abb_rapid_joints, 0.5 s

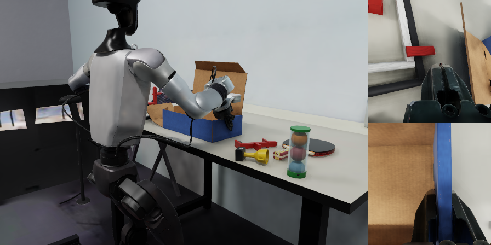R joints -43 -33 8 7 106 75 -74, 332 -155 37, 47 2 -88, 3 -100 -1, 9. L joints 11 63 24 -3 -87 47 -6, 272 294 63, 76 -26 -60, 4 -90 43, 0. Camera -491 -902 317, 62 75 -23, 77 -64 0
T_ROB_R: MoveAbsJ [-42.7,-32.8,8.1,6.6,106.2,75.1,-73.5], vmax, fine, tool0;
T_ROB_R: g_MoveTo 8.6;
T_ROB_L: MoveAbsJ [11.1,63.4,24.4,-3.4,-86.7,47.5,-5.6], vmax, fine, tool0;
T_ROB_L: g_MoveTo 0.0;

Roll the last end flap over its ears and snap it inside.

T_ROB_R: g_MoveTo 0.0;
T_ROB_L: MoveAbsJ [10.4,62.4,22.8,-3.2,-85.5,46.5,-6.4], vmax, fine, tool0;
